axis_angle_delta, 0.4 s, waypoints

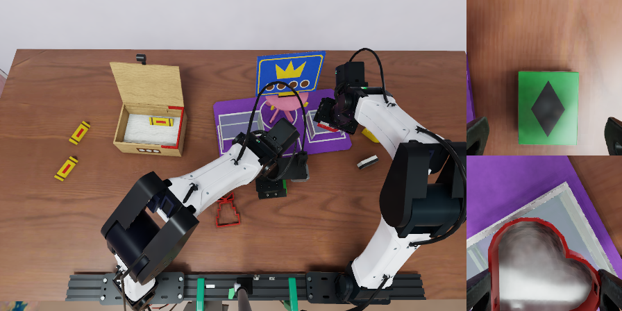R 453 -264 64, 31 -13 -94, -39 -92 -1, 68. L 269 -85 74, 1 -36 -93, -100 -3 0, 79. Camera 67 36 793, 35 -1 -94, 0 -100 1

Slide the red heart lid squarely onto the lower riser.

right position: 0.3 0.2 0.0; rotation: -0.08 0.43 0.90 0.4; gripper: 2.7
left position: 0.0 0.0 0.0; rotation: -0.11 -0.26 0.96 0.2; gripper: 8.0
